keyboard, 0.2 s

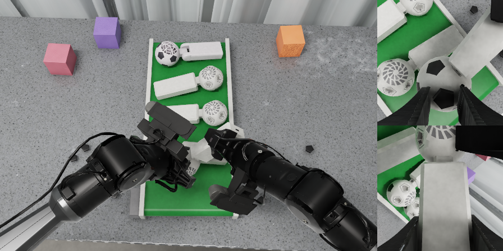R 55 634 266, -48 60 64, -75 -66 6, 44. L -27 674 240, 40 86 30, 77 -14 -62, 29. Camera 850, -1 91 42, 100 1 0

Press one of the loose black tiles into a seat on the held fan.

R> x44 L> a2 r4 s1 x1
